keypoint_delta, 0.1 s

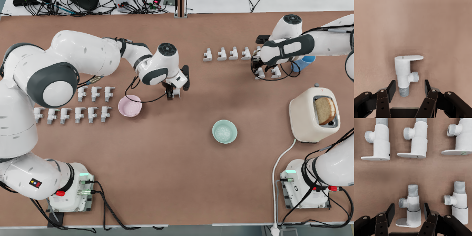R 452 993 652, 1 100 -1, 100 -1 4, 58. L -43 999 515, 0 100 -1, 4 -1 -100, 58. Camera 1025, -1 94 35, 100 1 0

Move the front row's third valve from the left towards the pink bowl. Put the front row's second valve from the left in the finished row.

R499512507495500501504501502 L506510503500501506501499497
